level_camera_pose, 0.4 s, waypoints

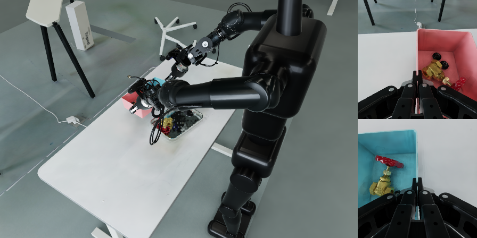R -82 877 1167, -51 82 26, 55 8 83, 3. L -229 854 948, -52 70 50, 63 -8 77, 3. Camera 956, -1 70 71, 100 2 0
R480719542449582526555508583003 L443713487448570550563492577003

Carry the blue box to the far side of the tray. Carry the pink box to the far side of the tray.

R478725540449582526555508583000 L443725489449570549563492577000
